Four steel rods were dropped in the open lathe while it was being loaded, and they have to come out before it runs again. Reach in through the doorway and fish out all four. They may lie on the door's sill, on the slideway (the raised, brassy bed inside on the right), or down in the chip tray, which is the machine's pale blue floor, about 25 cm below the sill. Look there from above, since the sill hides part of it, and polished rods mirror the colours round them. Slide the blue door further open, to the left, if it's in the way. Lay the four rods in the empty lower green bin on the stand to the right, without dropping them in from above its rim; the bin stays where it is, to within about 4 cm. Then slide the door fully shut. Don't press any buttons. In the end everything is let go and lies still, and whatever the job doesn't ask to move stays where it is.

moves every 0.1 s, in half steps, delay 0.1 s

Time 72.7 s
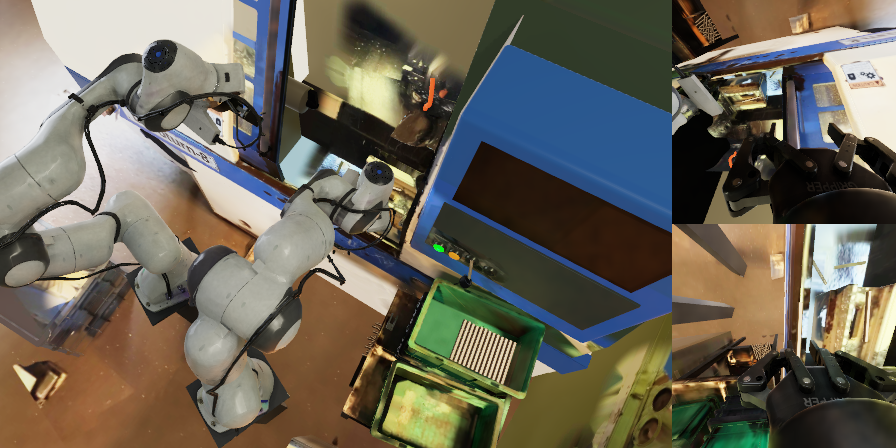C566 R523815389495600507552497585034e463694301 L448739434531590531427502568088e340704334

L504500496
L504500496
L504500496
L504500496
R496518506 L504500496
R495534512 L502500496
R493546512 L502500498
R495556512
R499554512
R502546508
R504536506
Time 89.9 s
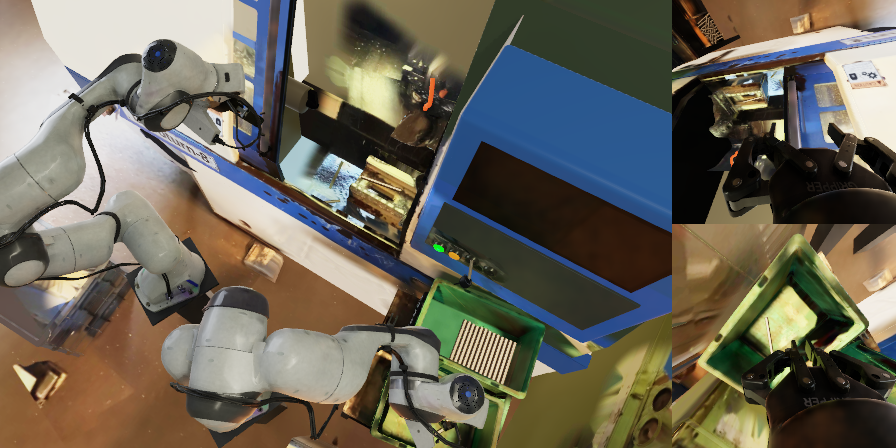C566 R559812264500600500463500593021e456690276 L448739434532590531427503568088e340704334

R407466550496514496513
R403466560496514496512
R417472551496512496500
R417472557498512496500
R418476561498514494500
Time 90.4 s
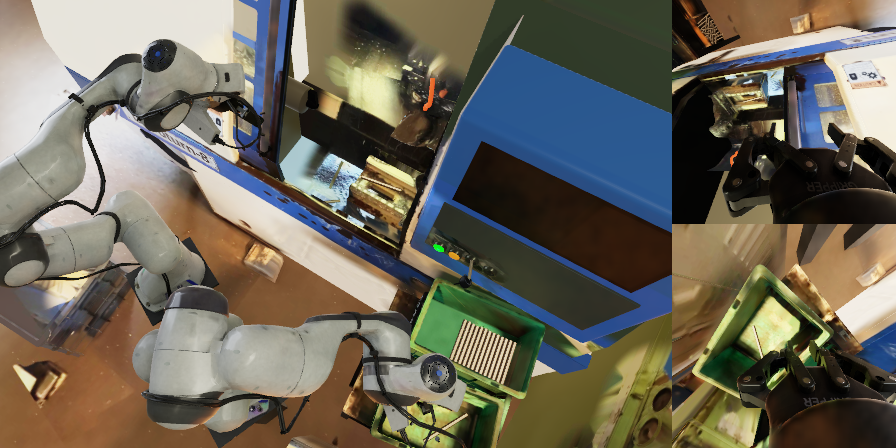C566 R549807274502600501469500595034e441688276 L448739434532590531427503568088e340704334

R414478569498516494500
R425482559496512494500
R430486562498512494500
R434490568498514494500
R435492578498516494500
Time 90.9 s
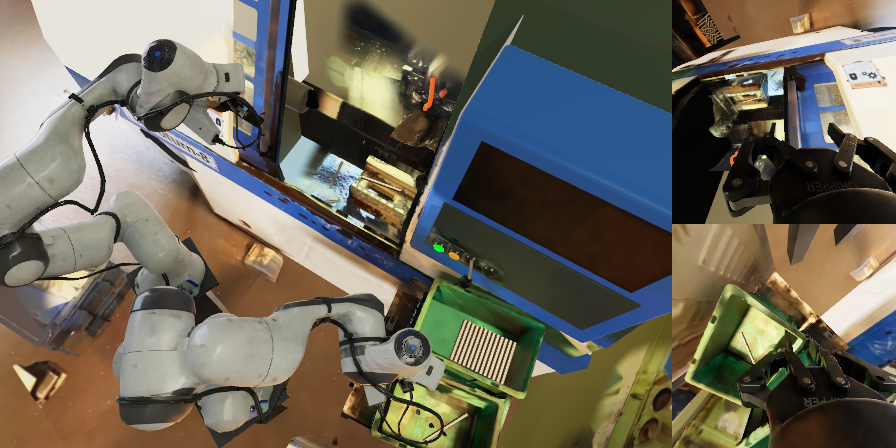C566 R540805286505600501476500597034e430688275 L448739434532590531427503568088e340704334

R444494565498514494500
R448496571500514492500
R453500577502516492500
R455502589504518492500
R458502575504514494500
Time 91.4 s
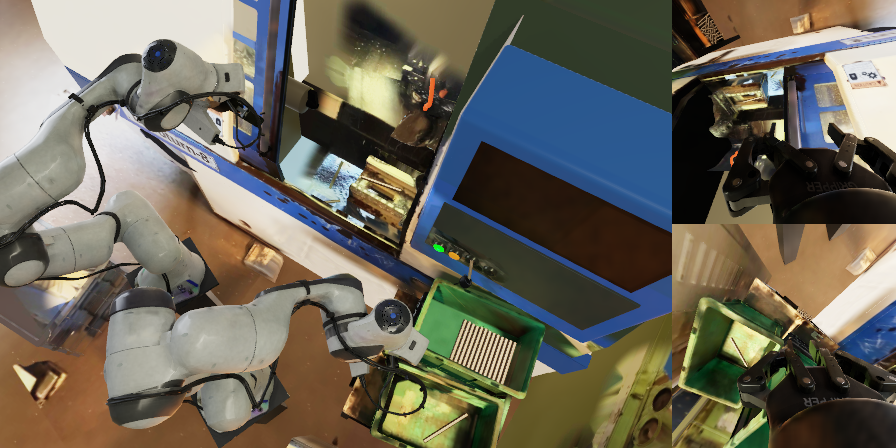C566 R534805300507600499483502598034e424689276 L448739434532590531427503568088e340704334

R463502576504514494500
R465502578504516494500
R465504588504518492500
R468504574504514494500
R471506576504514494500
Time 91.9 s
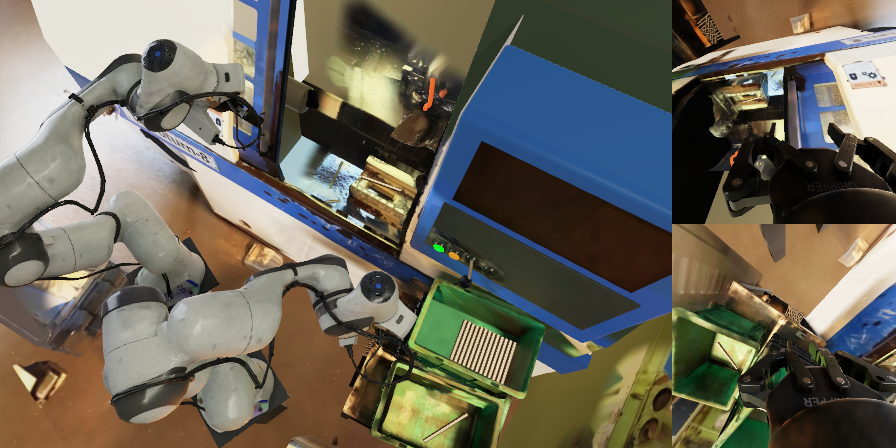C566 R530806315510599499489502599034e423689277 L448739434532590531427503568088e340704334

R473508578504514496500
R475510590504516496500
R478512575502514498500
R483514581502514498500
R487512587504514500500
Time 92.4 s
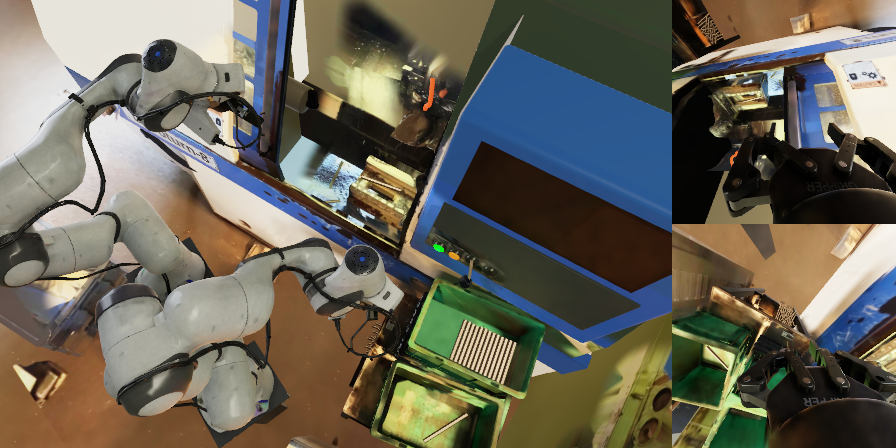C566 R526806328514599499495502600034e424689280 L448739434532590531427503568088e340704334

R490510599504516500500
R491510585504514502500
R491510587504514502500
R493510591504514502500
R492508599504516502500
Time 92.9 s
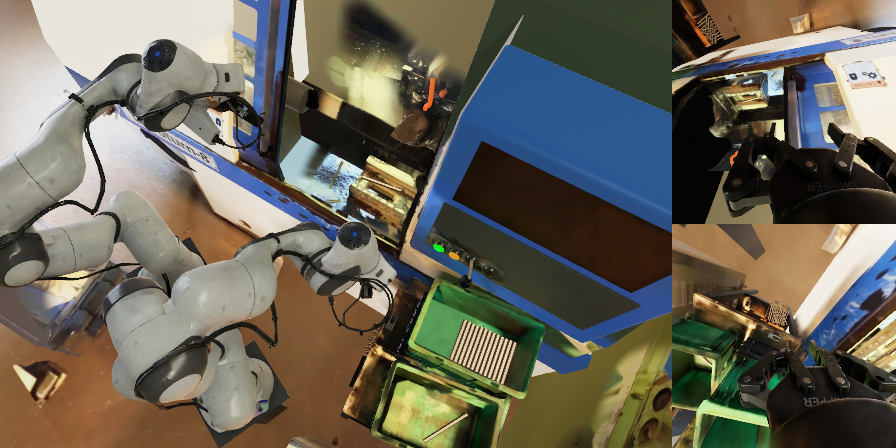C566 R525807343515599500501500600034e428689283 L448739434532590531427503568088e340704334

R493508583502514502500
R495510584502512502500
R499510586502512500500
R502510594500514500500
R505510576498512500500
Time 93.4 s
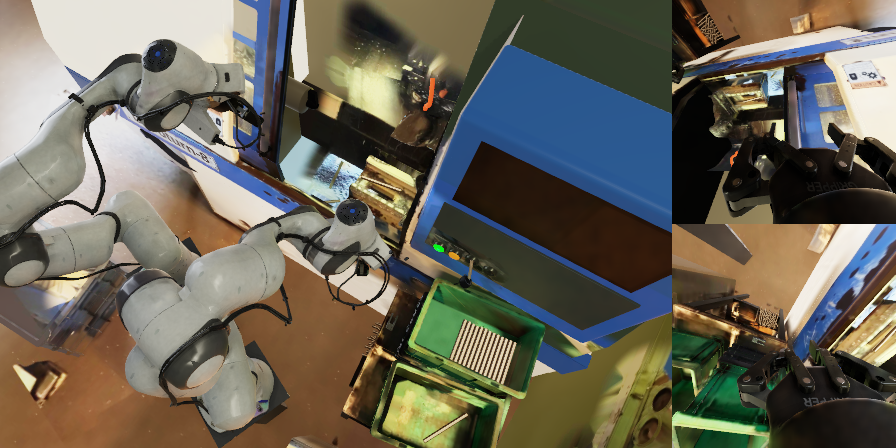C566 R523807359514599502508497600034e436688288 L448739434532590531427503568088e340704334

R507512580498512500500
R511514581498512500500
R513514589498512500500
R510512574498510500500
R513516575498510502500
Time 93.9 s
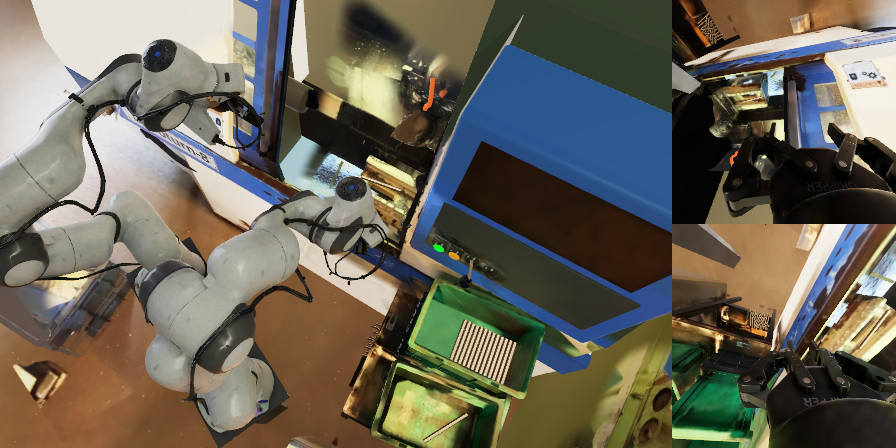C566 R524808375514599503513495599034e446689293 L448739434532590531427503568088e340704334

R517518577496512502500
R519520587496512502500
R514518573496510502500
R519524575496510502500
R525528577494510502500
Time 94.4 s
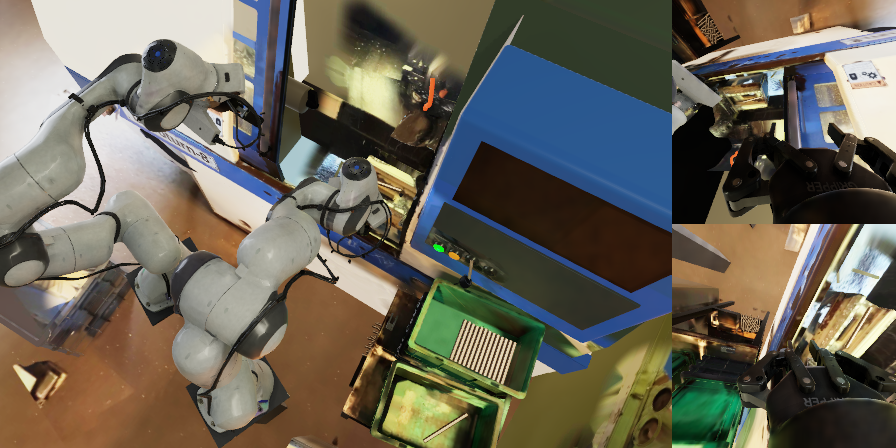C566 R527810389513599504518494598034e459693299 L448739434532590531427503568088e340704334

R529530584494512500500
R524526571494510500500
R528530570496510500500
R534534572496512500500
R539536578494512498500
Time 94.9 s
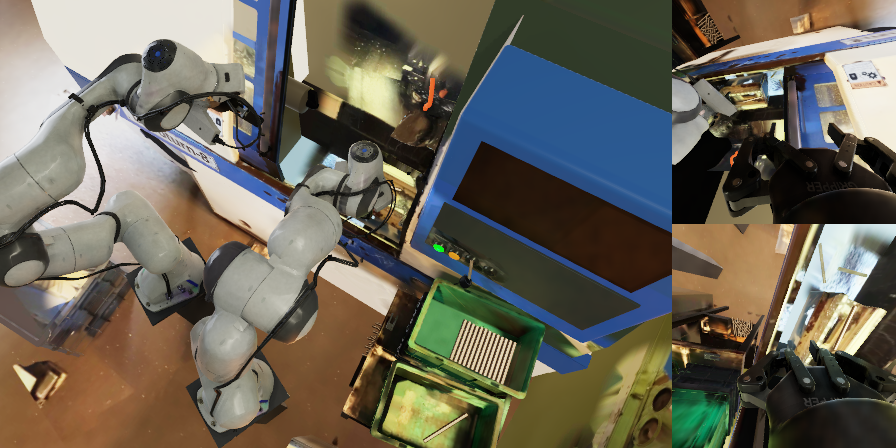C566 R530814403510599505522493597034e470699306 L448739434532590531427503568088e340704334

R532532564494510498500
R532536568494510498500
R534540572494512498500
R539542578494512496500
R532536564494510496500
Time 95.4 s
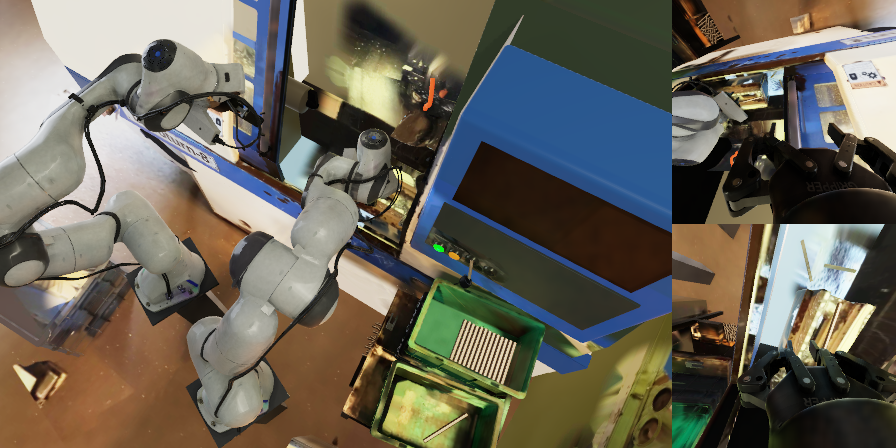C566 R534819416508600505527493596034e479708314 L448739434532590531427503568088e340704334

R530542568494510496500
R530544570494512496500
R532544572494512494500
R530540566494512494500
R523538557494510492500
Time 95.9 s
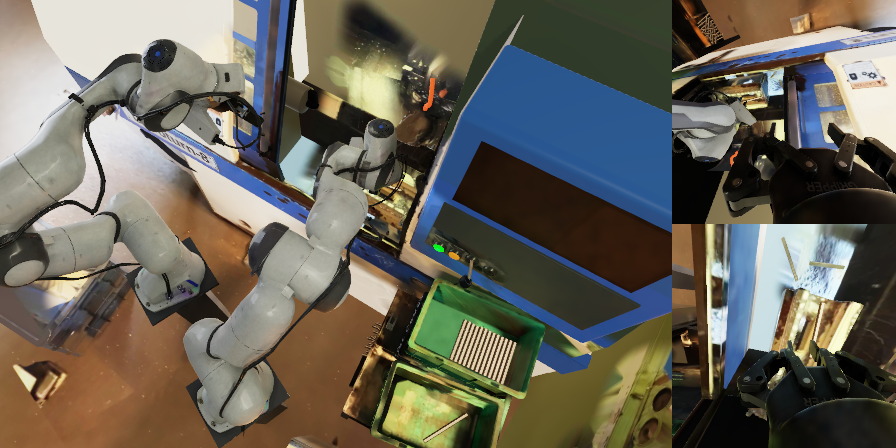C566 R538826429506600505531493595034e485719323 L448739434532590531427503568088e340704334

R521534547494510492500
R518528537494510492500
R516522529494508492500
R515516523494508492500
R513514519491506490500
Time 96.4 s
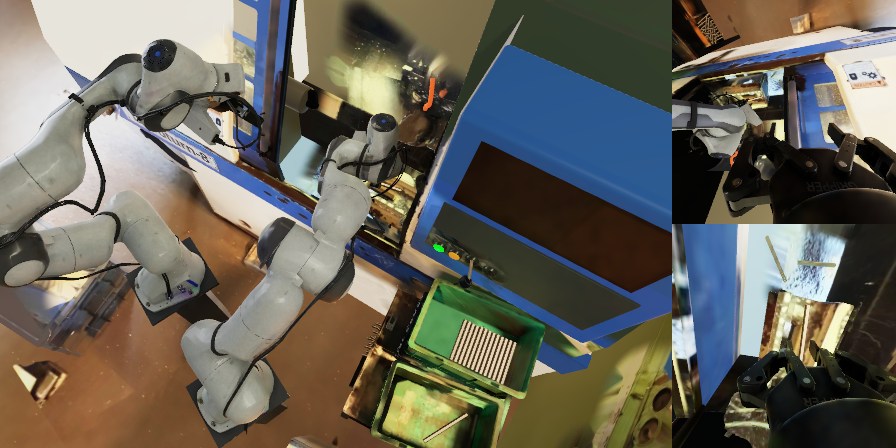C566 R539831437506600506535492594034e487727330 L448739434532590531427503568088e340704334

R511514517491506490500
R511514517491506490500
R509514517493506490500
R511512511493506490500
R510510505493506490500
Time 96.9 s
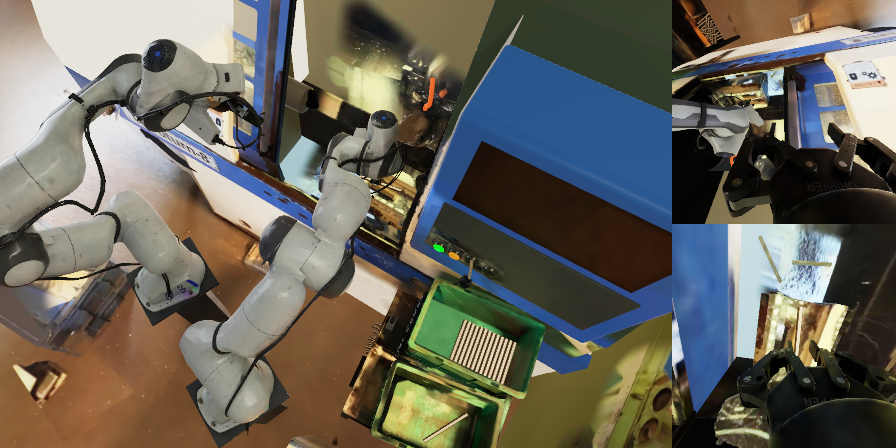C566 R540833440506600506536492593034e487731332 L448739434532590531427503568088e340704334

R510506499491504490500
R508504498491504490500
R508502498491504490500
R506502498491504490500
R506504498492504492500
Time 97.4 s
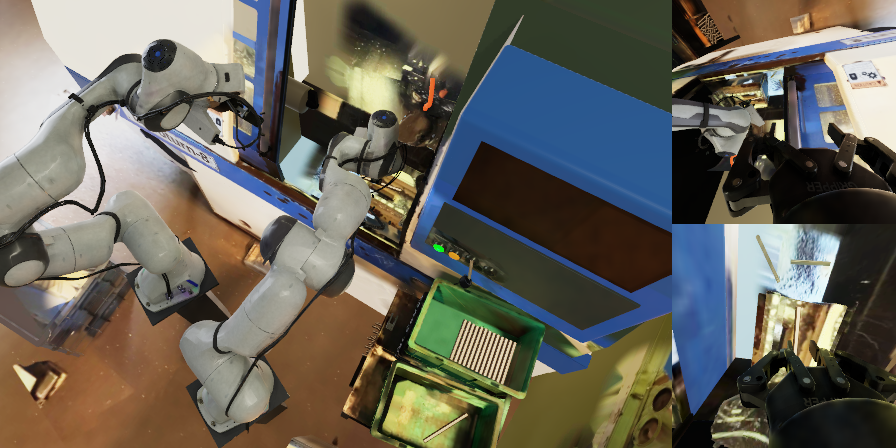C566 R540833441506600506536492593034e487732333 L449739434532590531427503568088e340704334

R506504496494504492500
R506504496494504492500
R506504496494504492500
R506504498494504492500
R506504498494504492500
R506504498494504492500
R506504496494504492500
R506504496494504492500
R504504498494502492500
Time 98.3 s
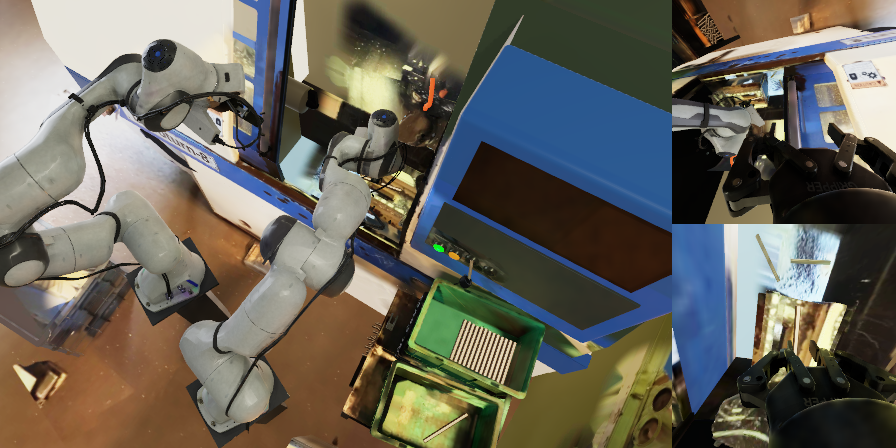C566 R541833440507600505537493593034e487732333 L448739434532590531427503568088e340704334

R504504498494502492500
R504502498494502492500
R504502498494502492500
R504502498496502494500
R504502498496502494500
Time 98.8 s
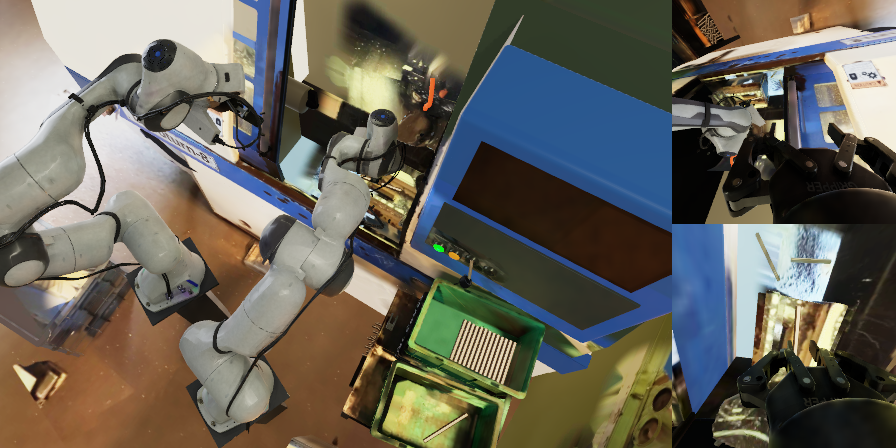C566 R541833440507600505537493593034e487732334 L448739434532590531427503568088e340704334

R506502498496502494500
R506502498496502494500
R506502498496502494500
R504502498496502494500
R504502498496502494500
R502502498496502494500
R502502498496502496500
R502502498496502496500
R504502498
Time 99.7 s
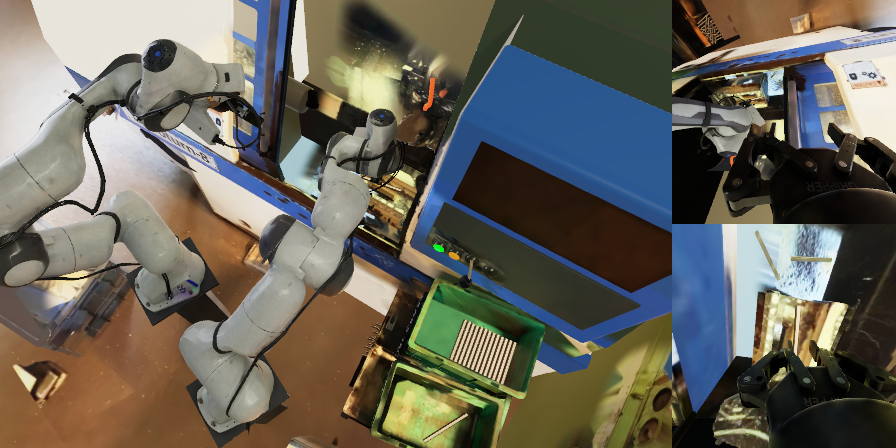C566 R541833440508600504537493593034e486733334 L448739434532590531427503568088e340704334

hold
R504518498
R504536496
R504546498
R506550500
R506540504
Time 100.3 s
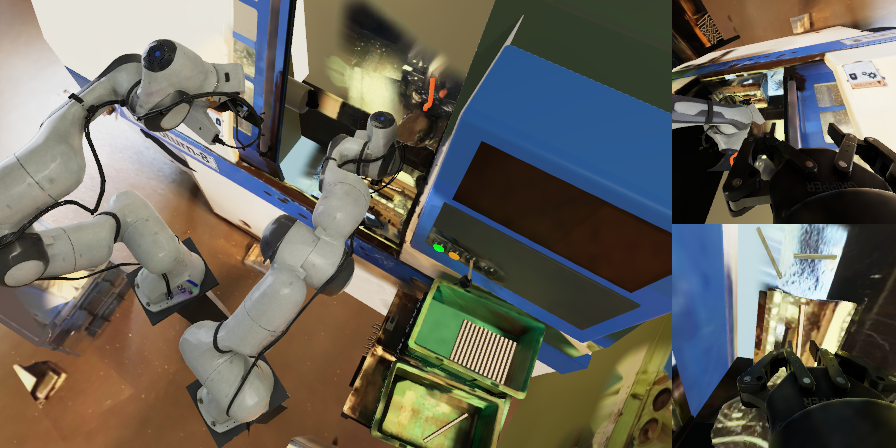C566 R541838439507600502537495593034e487734335 L448739434532590531427503568088e340704334

R506530506
R506520508500502494500
R506514508500502494500
R506510508502502494500
R504510508
